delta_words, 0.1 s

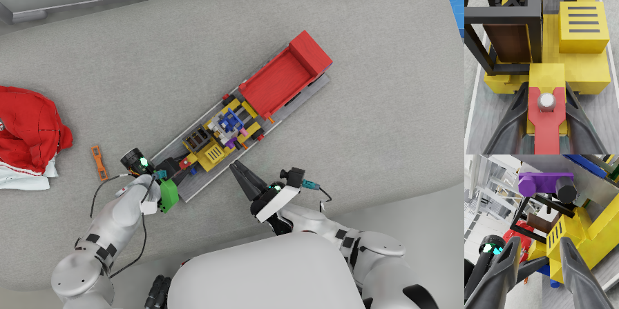R 23 947 62, -65 -1 76, 37 87 33, 26. L -77 974 75, 66 50 56, 65 0 -76, 18. Camera 1023, 1 100 9, 100 -1 0

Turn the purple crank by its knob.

R right 0 tipaway 0 open 1 L right 3 away 2 tipaway 0 close 18
